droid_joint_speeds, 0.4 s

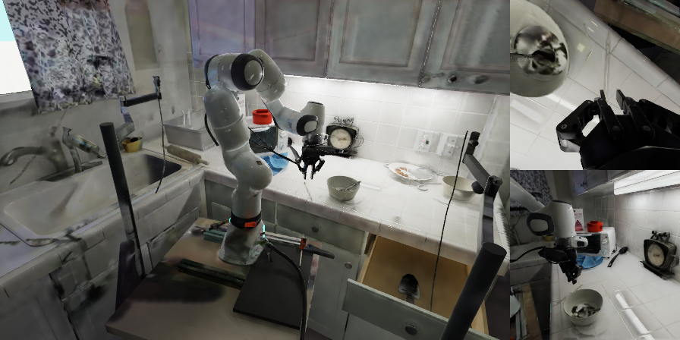R joints -44 -21 13 -157 6 136 -56, 319 -197 66, -1 1 -100, -35 94 1, 28. Camera -877 -304 676, 86 26 -44, 29 -96 0

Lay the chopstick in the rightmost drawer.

[0.02, 0.04, 0.01, -0.03, 0.01, 0.09, 0.01, 0.68]
